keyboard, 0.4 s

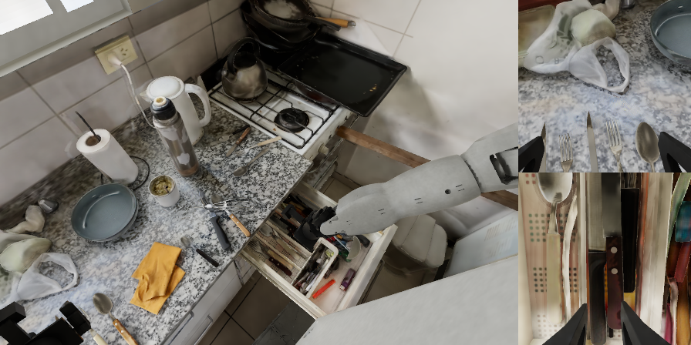R 140 844 285, -20 97 15, 63 1 78, 26. L -429 588 20, -61 60 52, 72 14 68, 89. Base. Head -43 58. Camera 745, 0 84 54, 100 0 0

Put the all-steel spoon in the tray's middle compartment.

R> d17 r68 w2 q14 j2 z5 L> x1
